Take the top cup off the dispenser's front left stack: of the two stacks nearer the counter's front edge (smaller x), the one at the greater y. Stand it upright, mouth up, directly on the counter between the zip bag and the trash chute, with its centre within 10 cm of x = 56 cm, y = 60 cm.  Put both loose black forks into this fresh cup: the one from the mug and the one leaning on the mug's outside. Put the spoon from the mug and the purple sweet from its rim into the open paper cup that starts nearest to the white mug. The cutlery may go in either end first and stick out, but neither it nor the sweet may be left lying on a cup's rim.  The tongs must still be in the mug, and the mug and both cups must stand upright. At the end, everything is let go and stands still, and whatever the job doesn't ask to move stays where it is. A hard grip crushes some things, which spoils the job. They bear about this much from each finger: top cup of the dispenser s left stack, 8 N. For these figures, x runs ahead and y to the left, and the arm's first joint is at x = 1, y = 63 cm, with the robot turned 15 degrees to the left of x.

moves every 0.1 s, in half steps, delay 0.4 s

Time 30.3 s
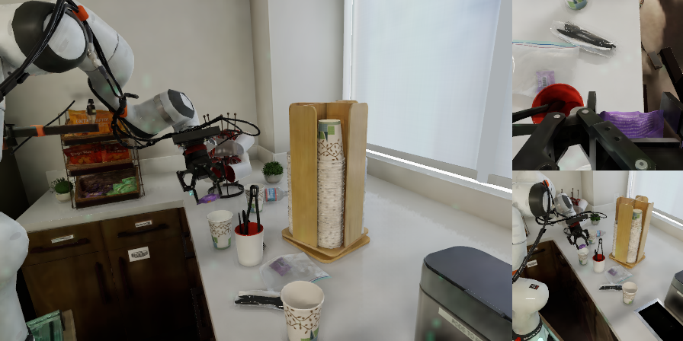C516 R464579446533574441409510461065e406480383

R525538574475490487490
R521514547483496488490
R516490531491500489490
R513478520494502489490
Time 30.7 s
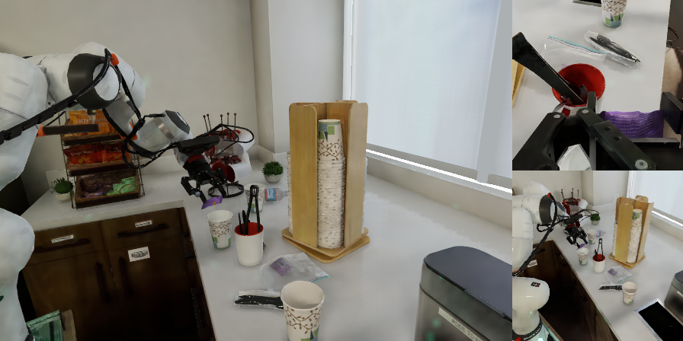C516 R466584459549556433419502442065e406495400

R509476515497502490490
R507480512496502488490
R507488512497500490490
R503494510497500492490
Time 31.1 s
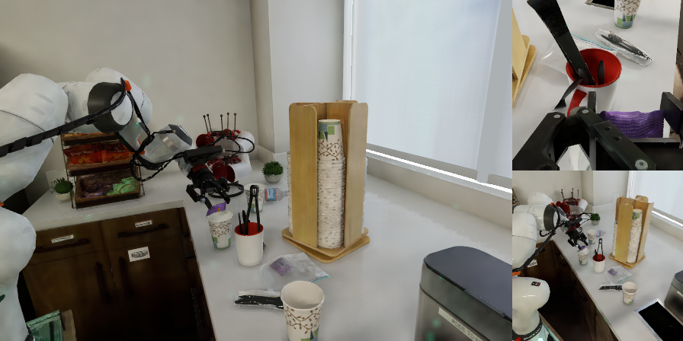C516 R468592466553549431422497438065e407508409

R502498506
hold
hold
hold
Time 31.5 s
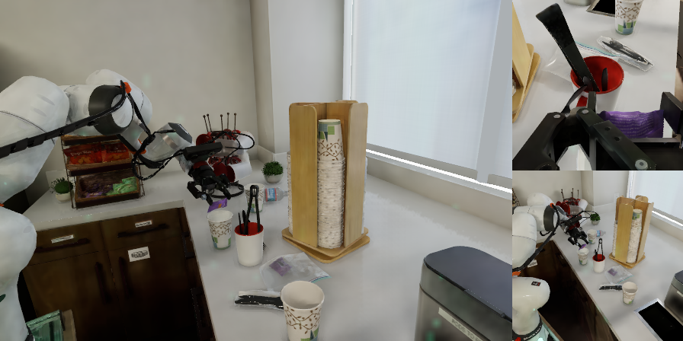C516 R469589467554547430421499439065e406509410

hold
hold
hold
hold
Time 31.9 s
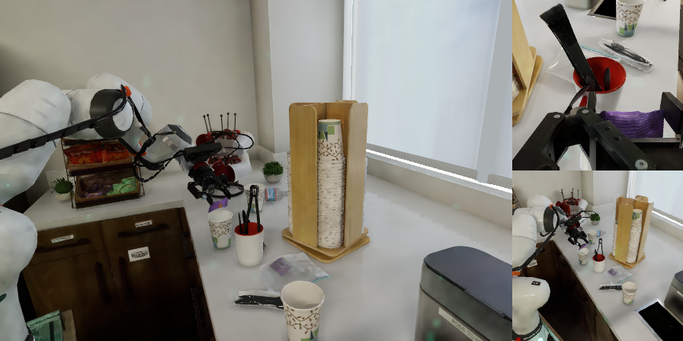C516 R469589468555545429421500439065e406512412

R499516498
R502532499
R502546499
R500558500
R501562502
R502562506
R503554508507500500490
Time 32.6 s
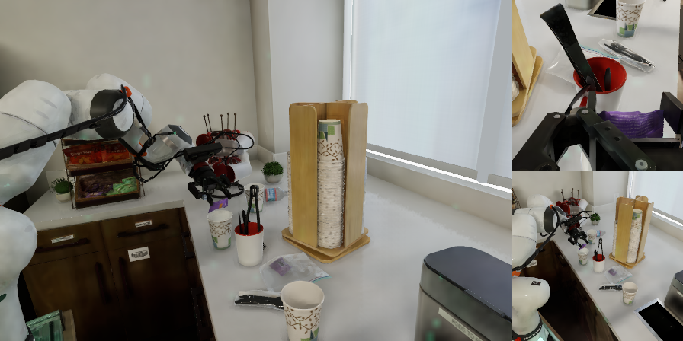C516 R469590468555544429421500439065e406512412

R503548510510500500490
R504538512510500500490
R503530510510500500490
R503524510510500500490
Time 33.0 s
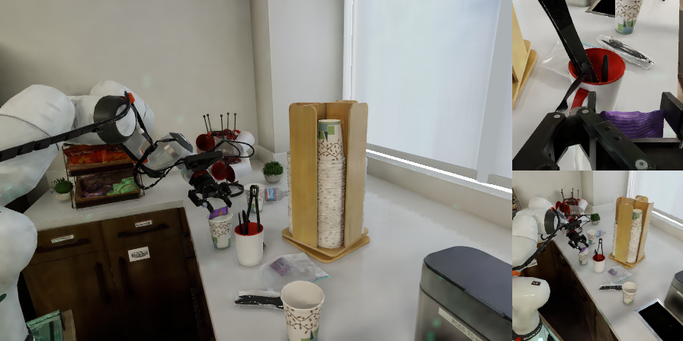C516 R469596467555543428421497438065e406515413

R501522512510500500490
R500520510507500500490
R500520510507500500490
R502520509507500500490
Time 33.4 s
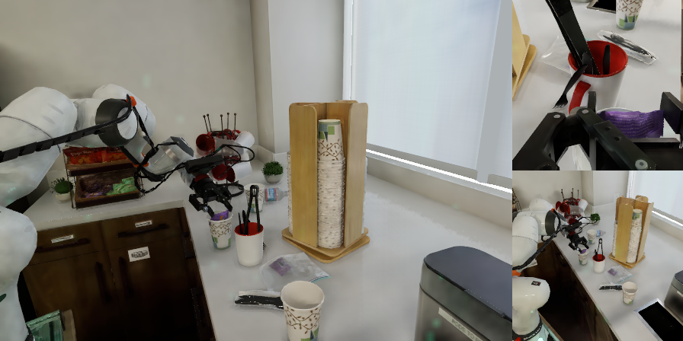C516 R469599467555543428421497438065e406516414

R502516509507500500490
R504510505
R502504503
hold
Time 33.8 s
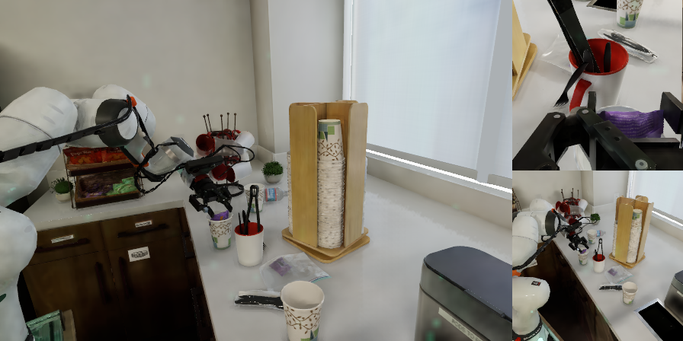C516 R469600467555544429421498438065e406517414

hold
hold
hold
hold
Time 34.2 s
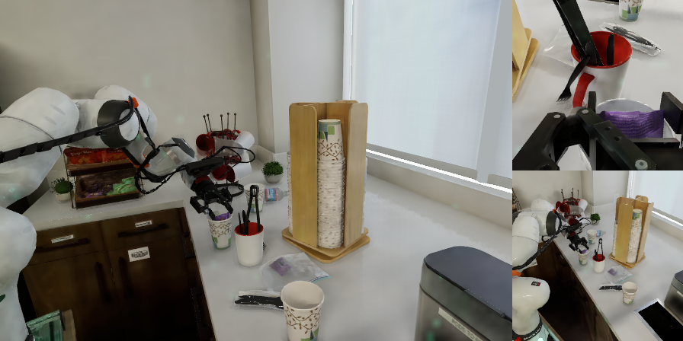C516 R469602468555545430421500438065e407517414

hold
R499500498500500500514
R499500498500500500509
R499500498500500500509
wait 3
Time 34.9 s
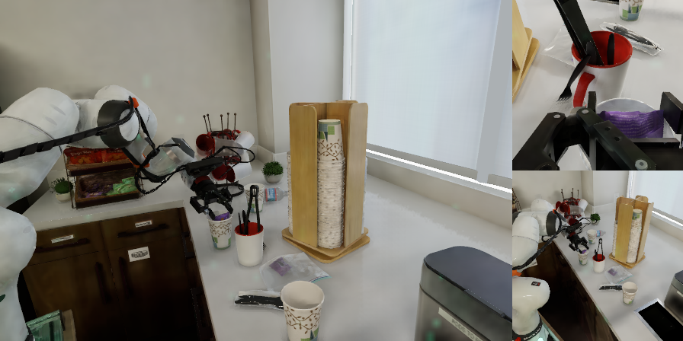C516 R469602468555546430421500438069e407517414

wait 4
R497480502
R495460504
R494428505
R492398506
R500410503518508497460
R507436500537514492460
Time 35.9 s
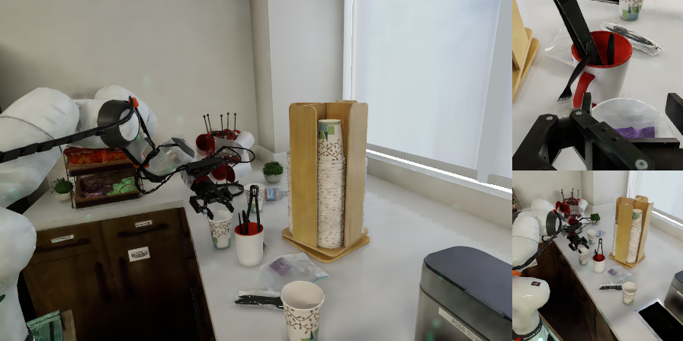C516 R469602468555546430421500438073e407517414

R515466493553518487460
R517490487563522487460
R518502481569524487469
R516504478569524487478
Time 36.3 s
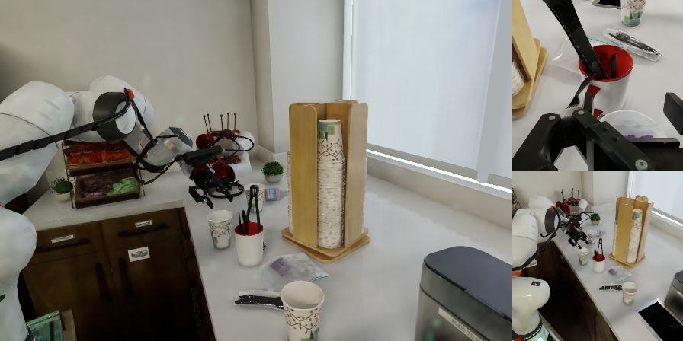C516 R469593471556547432421504438070e407513412

R516506478570524486488
R514510476570522486500
R516516472560520489500
R521520469551518491500
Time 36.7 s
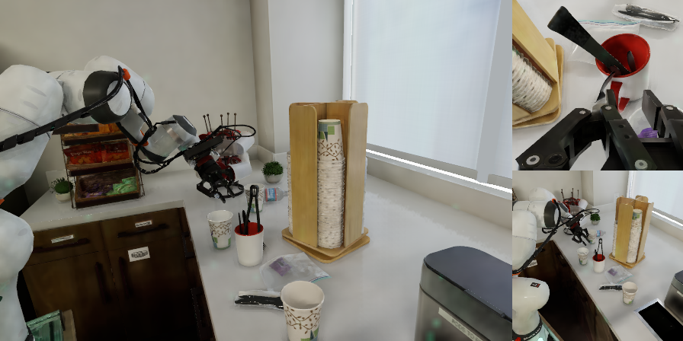C516 R475590474555563445418531453027e409501404

R526524465532512493500
R529530465519506495500
R519522473508502497500
R511510481
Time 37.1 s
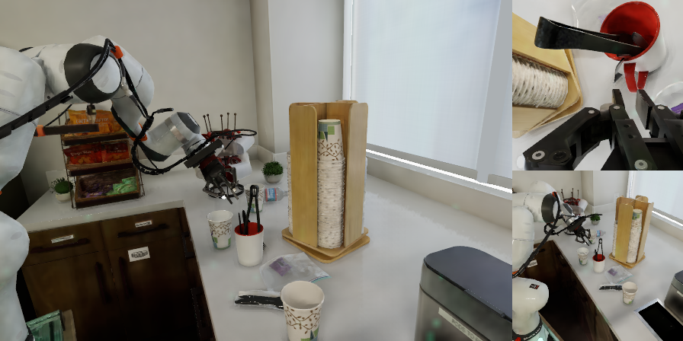C516 R479593474555575464417550476019e411491395

R506498488
R504492492
R505490494
R504490492
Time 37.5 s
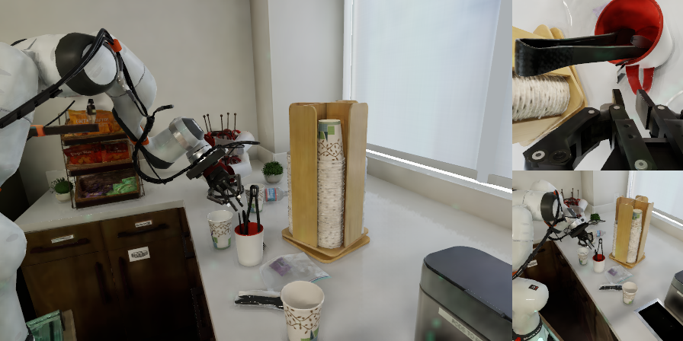C516 R482598471555577469417553485019e412488391

R502494493
R502496496
hold
hold
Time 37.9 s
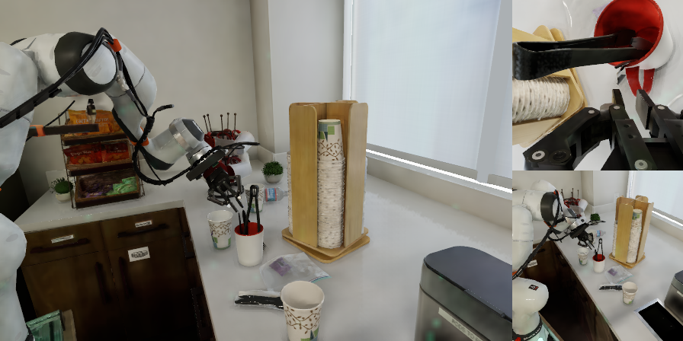C516 R483598470556577470417554485019e412488391

hold
hold
R510512490
R520524480
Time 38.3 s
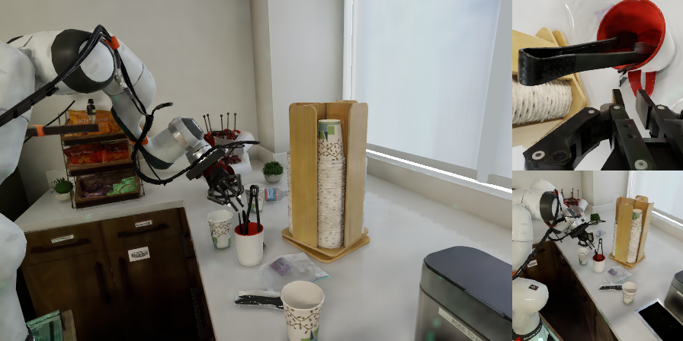C516 R483597469556577470417554485019e412487390

R526534478
R529538478
R526536485
R524536492
R518532497
R516528501
R511520504
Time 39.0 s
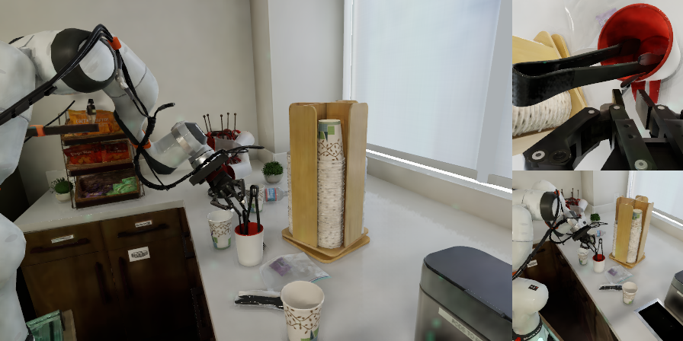C516 R486601466556577470418555485020e413487390

R508514507
R506512505
R506510505
R506510505
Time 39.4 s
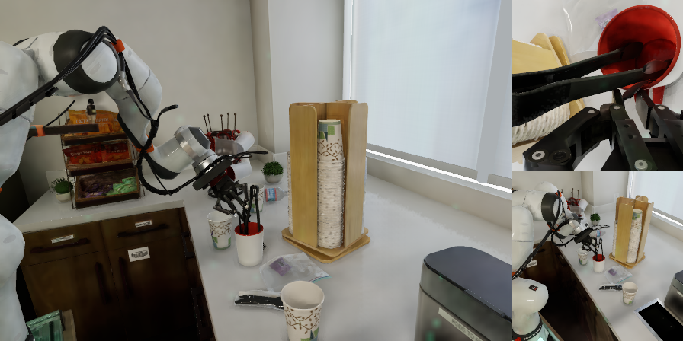C516 R488604464556577470418554485020e414488390

R505510506
R505508506
R505504506
R505502506
R504500505
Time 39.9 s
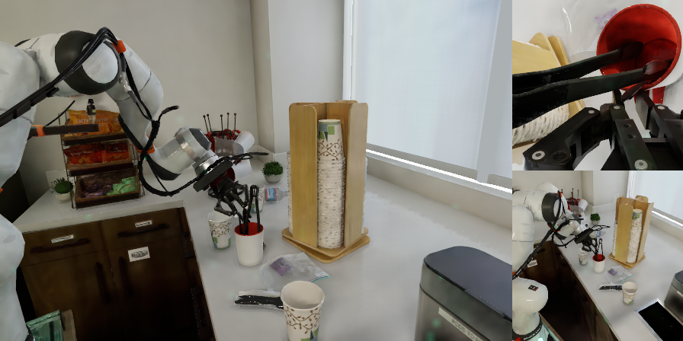C516 R489605464556577470417554485020e414488390

hold
hold
R496496501
R497496500
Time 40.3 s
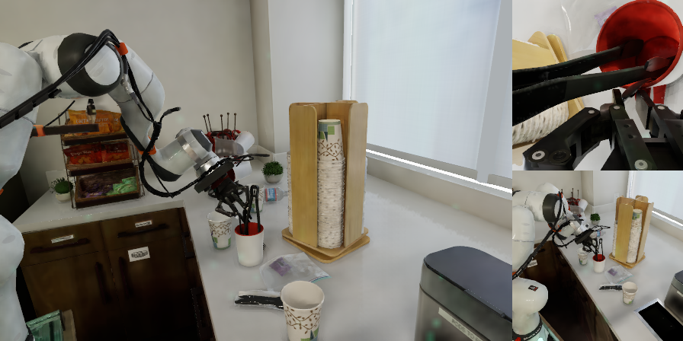C516 R489606464556577470417554485020e415489391

R498498497
R499498496
R499498496
R499498496
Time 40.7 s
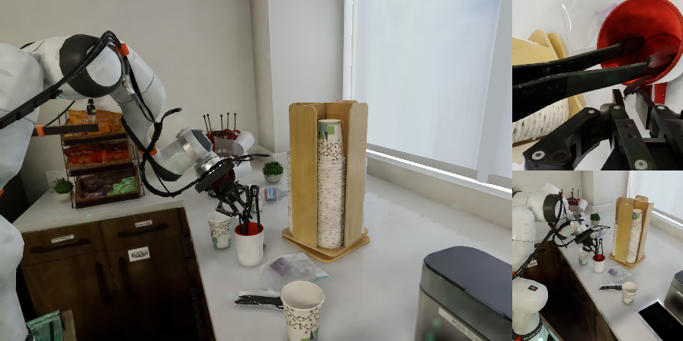C516 R490606465556577470417554485020e415489391

R499498496
R499498496
hold
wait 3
R500498500500500500480
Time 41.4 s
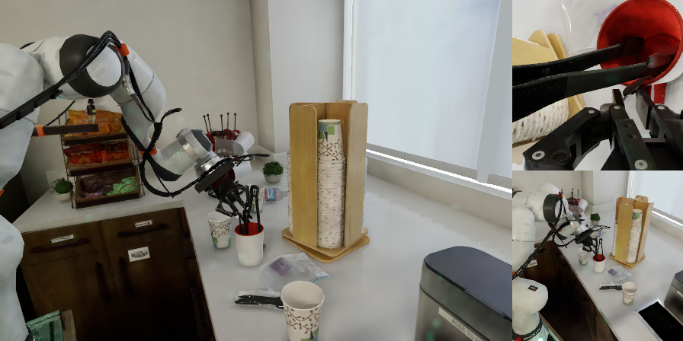C516 R489606465556577470417554485020e415489391

R500498500500500500480
R500498500500500500483
R500498500500500500493
R500498500500500500494
R500498500500500500494
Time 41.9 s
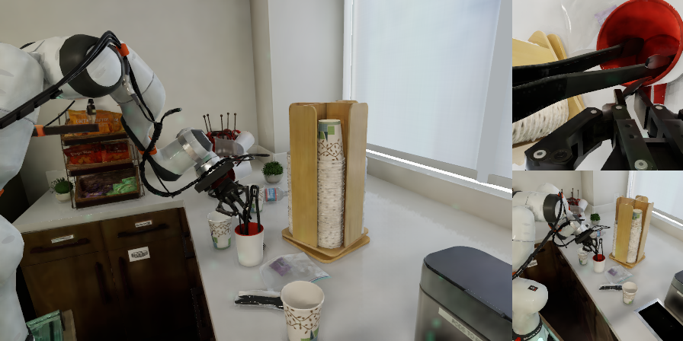C516 R489606465556577470417554485016e415489391

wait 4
R490486503496502498494
R480472507492504496494
R465446517491504495494
R453426524494504495494
R444404523496502501494
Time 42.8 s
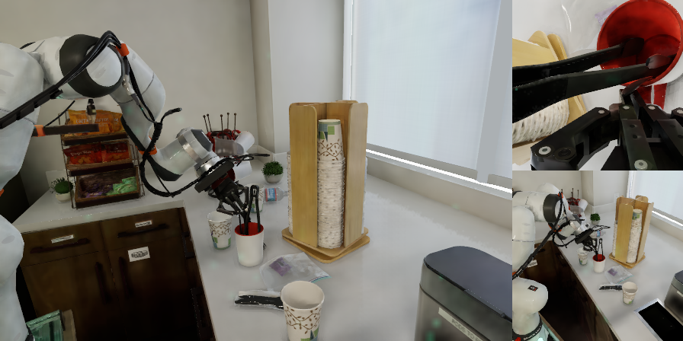C516 R489606465556577470417554485006e415489391

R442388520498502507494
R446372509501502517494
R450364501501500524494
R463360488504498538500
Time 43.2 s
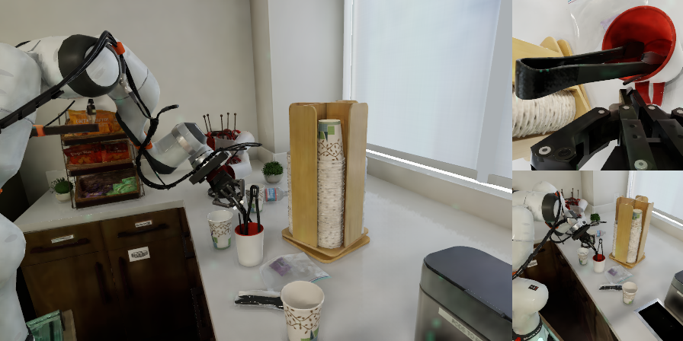C516 R486597467559573465419557484006e413488391

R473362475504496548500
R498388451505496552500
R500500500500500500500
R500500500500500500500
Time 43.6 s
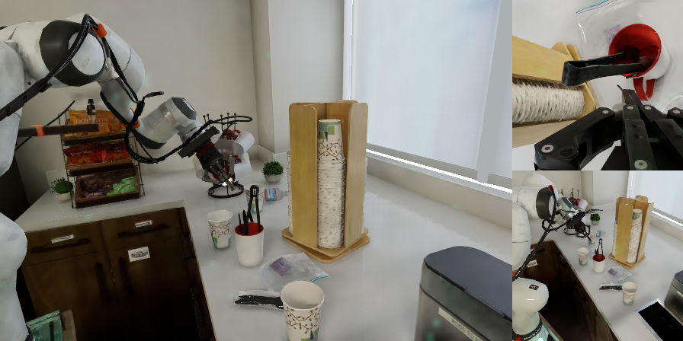C516 R478578469554576465416552484000e409483386

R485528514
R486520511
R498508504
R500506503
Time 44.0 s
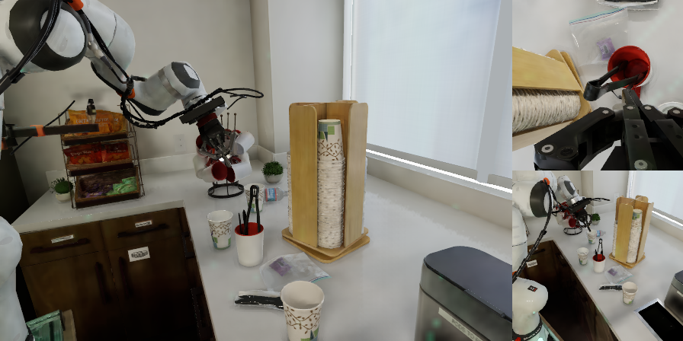C516 R478561465543584466410540485000e408477378

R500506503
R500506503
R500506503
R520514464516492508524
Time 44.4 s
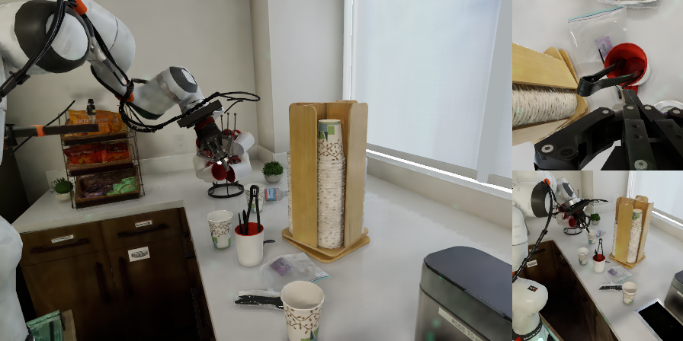C516 R476563466543583465410540483000e408478379

R539522427533480517524
R557532393547472525521
R560530365554466527512
R553538368556464527500
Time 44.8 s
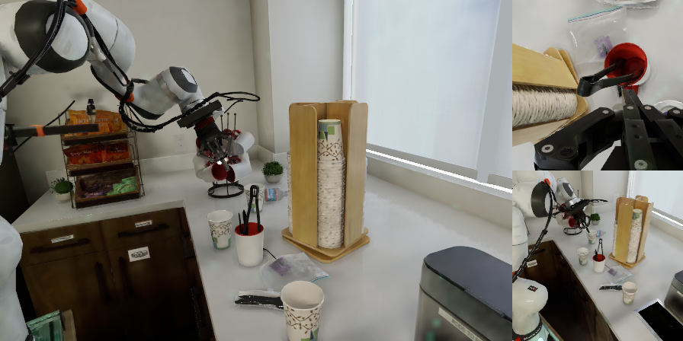C516 R476563466543583465410540483000e408478379

R542552387559462528500
R536568419560462525500
R524554449544470514500
R527554466539474511500
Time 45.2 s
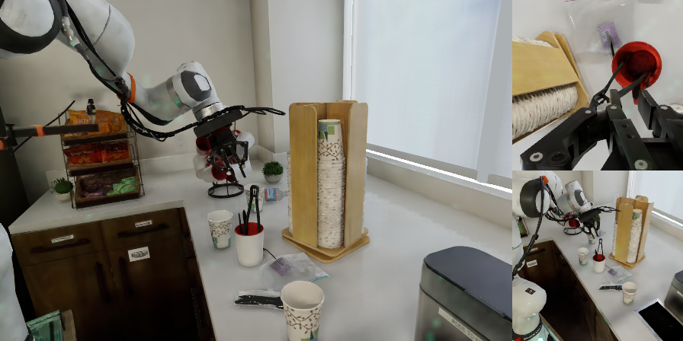C516 R488569455535593488408533481024e407472365

R522538483529480505500
R533544484533478507500
R541542484529482505500
R554556478533480507500
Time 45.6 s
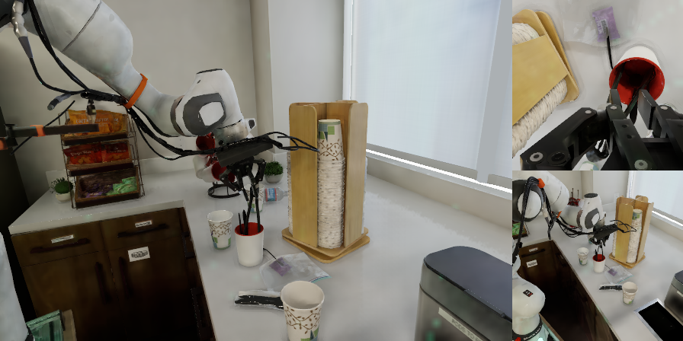C516 R494579443520596517407525473024e405469355

R554550478528482504500
R565566480532480506500
R571580483536476510500
R565596493533478510500
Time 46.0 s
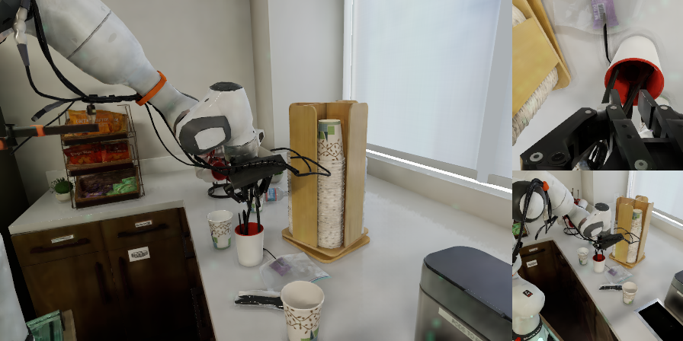C516 R495584441511594532408522469024e407469356

R563610500528482506500
R547618515517488502500
R531624527510492500500
R522600531506496498500
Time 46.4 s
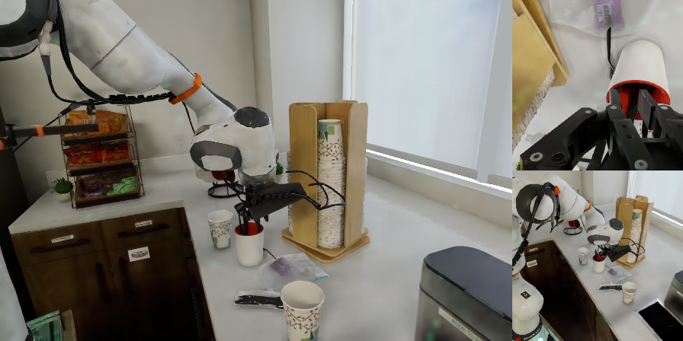C516 R500594438502588548409521464024e414472360

R522576531505498496500
R526542518502500493500
R530518507501502492500
R530504497501504492500
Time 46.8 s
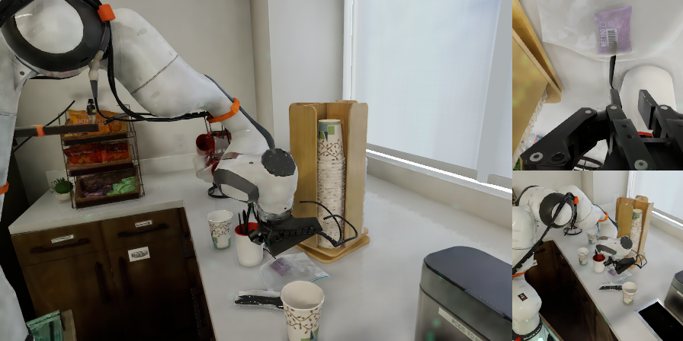C516 R504612438493582557411521459024e428481367

R528500491501504492500
R525500490501504492500
R524502489501504492500
R518502491501504494500
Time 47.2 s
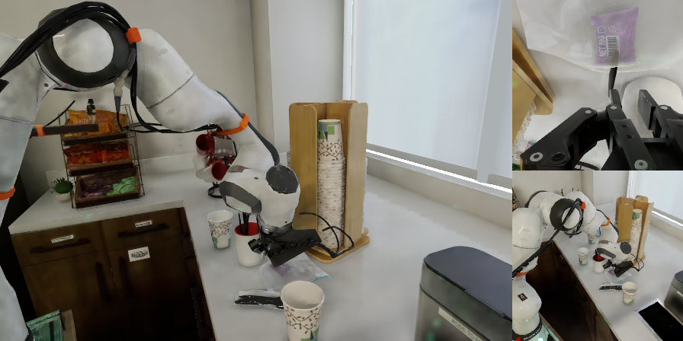C516 R504620443491581557412520457024e433486371

R512504493
R505504496
hold
hold
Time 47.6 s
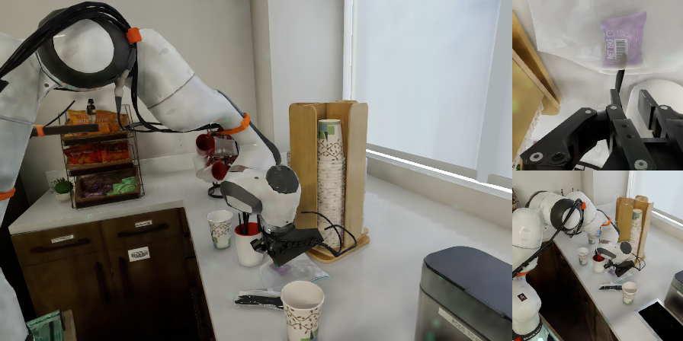C516 R506619442493581558412522459024e433486371

hold
hold
hold
hold
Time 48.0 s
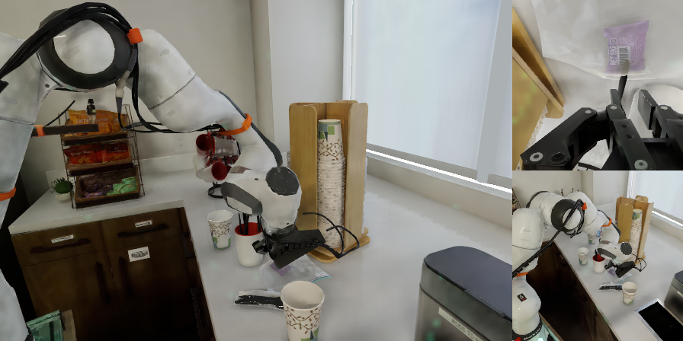C516 R508620441495581558412523460024e434486371

R500506520500498497494
R501514540500498497494
R498528547
R499540544
R498544534
R501544524
R502534516
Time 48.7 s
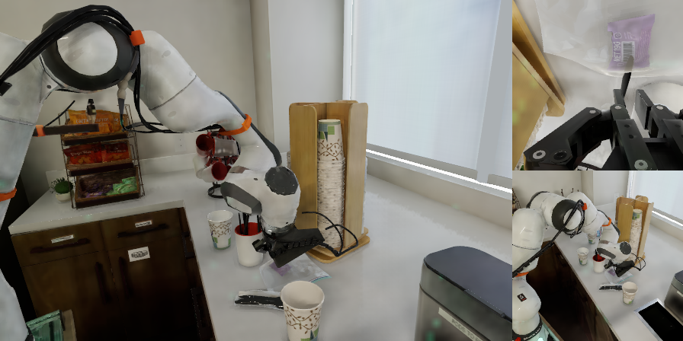C516 R507620444495581558412524459018e435487372

R501526512
R502516509
R500510507
R502504506
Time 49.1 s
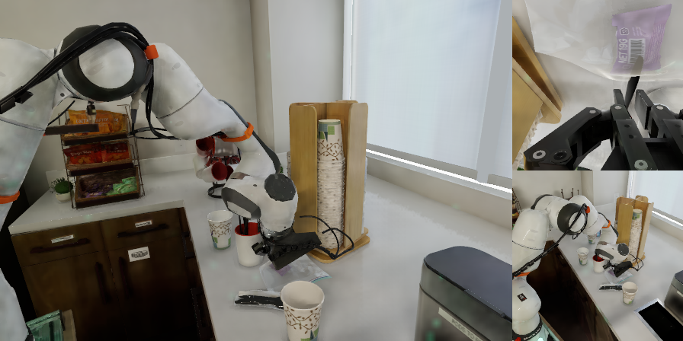C516 R507626449495581558412524459018e437491375

R501502504
hold
hold
hold
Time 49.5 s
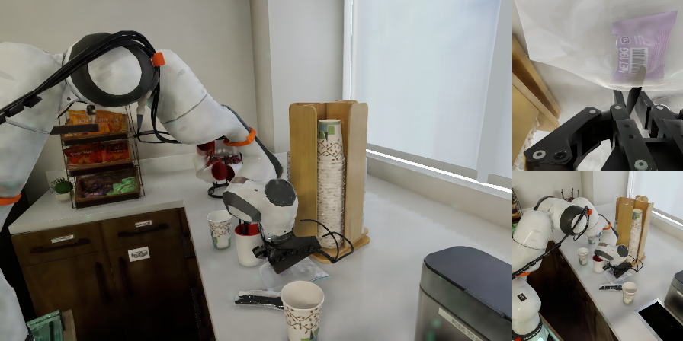C516 R507629450495581558412524459018e439493376

R498500501499500498482
R498500501497500500482
R500496500498500501485
R501492502498500501494
R504482499498500501495
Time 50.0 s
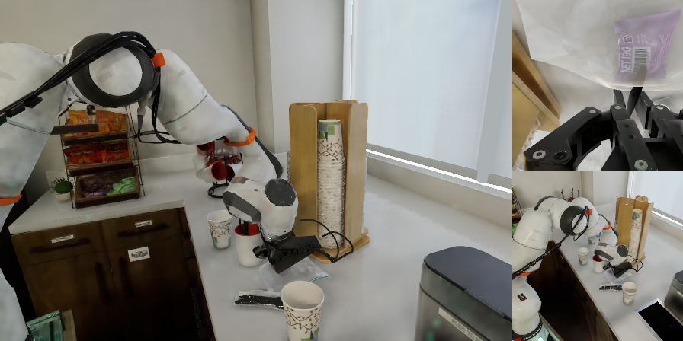C516 R507629450495581558412524459018e439493376

R506474498498500501495
R507460492
R507448487
R505440481
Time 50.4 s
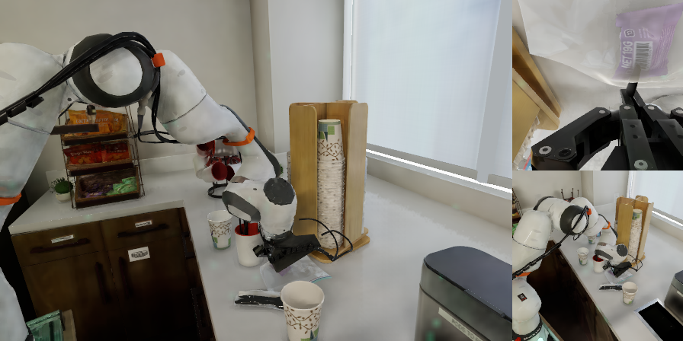C516 R507629451495581558412525459005e438493376

R503438478
R494452479499500506495
R484468482499498508495
R477480483499498508495
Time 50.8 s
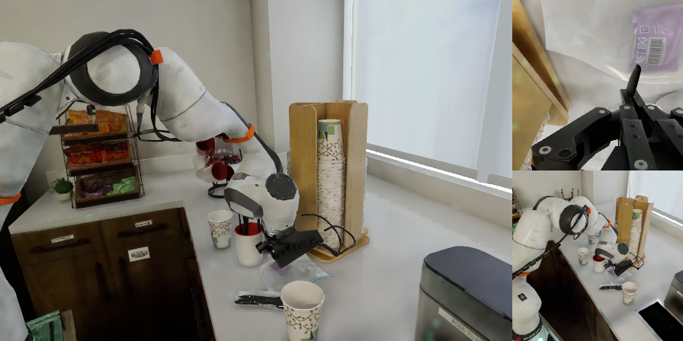C516 R510625451497581558413526459005e438492376

R474488482497498510495
R474488482497498510495
R475488484497498510495
R479486486499498508495
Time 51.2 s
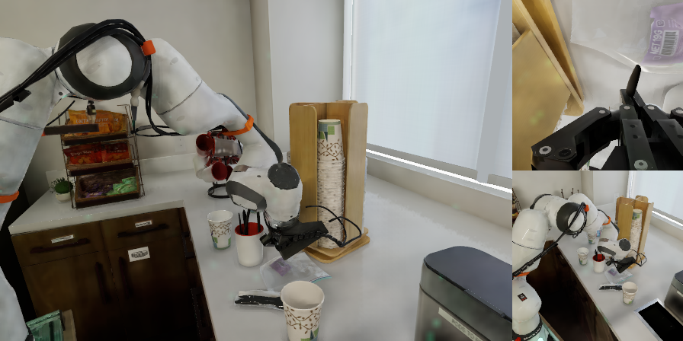C516 R513620450499581558413528460005e436490374

R485488491
R491492495
R496496498
hold
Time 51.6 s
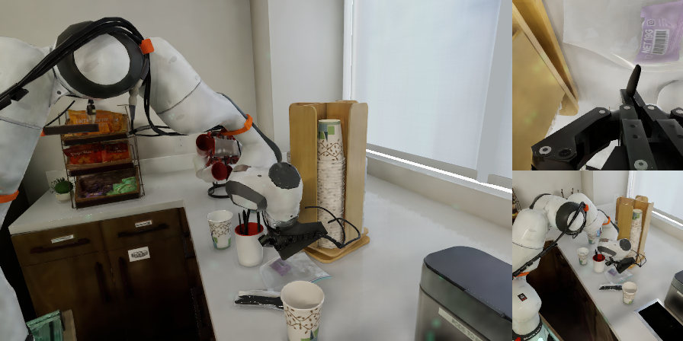C516 R511620449497582558412525459005e436489374

hold
R504504502
R504504502
R504504502
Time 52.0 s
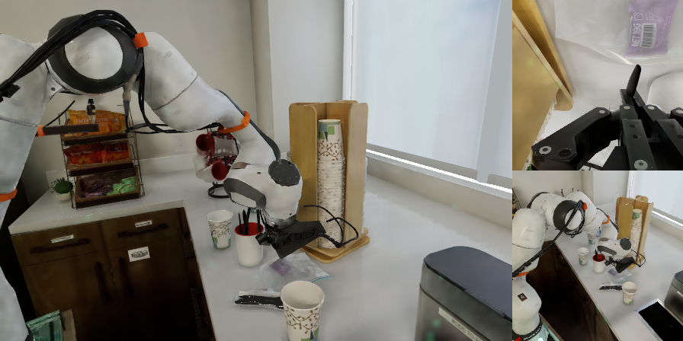C516 R509618448495582557412524459005e435488373

R504504502
R504502502
R504502502
R504504502
R504502502
R504502502
R504502502
R504502502
R504502502
R502502503
R502502503
R502502503
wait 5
R513482467498498497495
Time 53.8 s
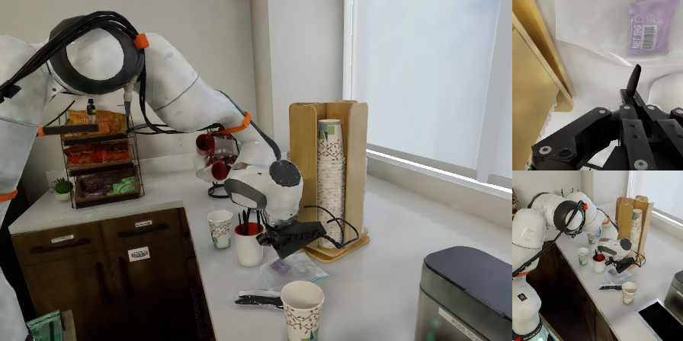C516 R510619448495582557412524459005e435488373

R526466435492498493495
R533446409486496488495
R529428394482496486495
R510408391470494480495
R491398393460492475495
R481390396453490468495
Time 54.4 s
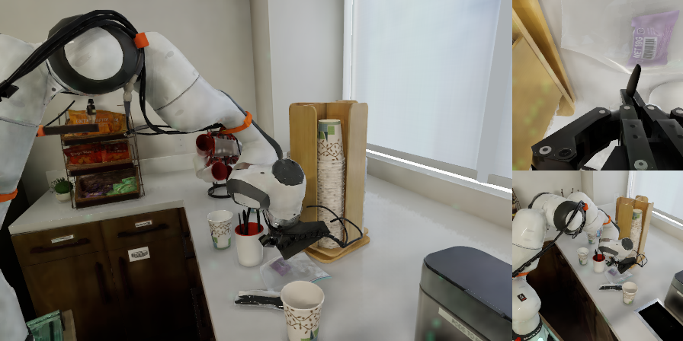C516 R511618446495583556413524457005e435488372

R475386403449490461495
R474388404448490459495
R473390402450490458495
R476400400453490458495
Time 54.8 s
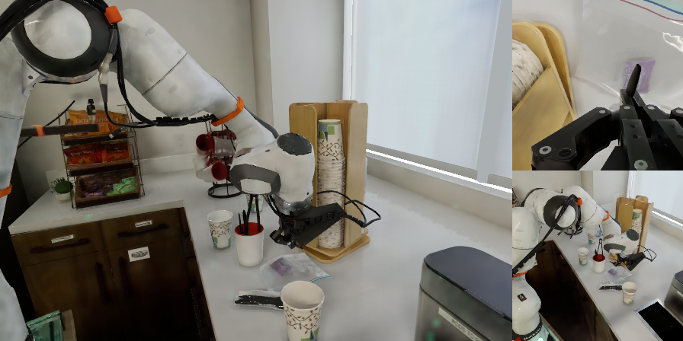C516 R520609430501590544418526449005e431482367

R479408397454488457495
R481424396455488459495
R479436395455486461495
R479450390453486463495
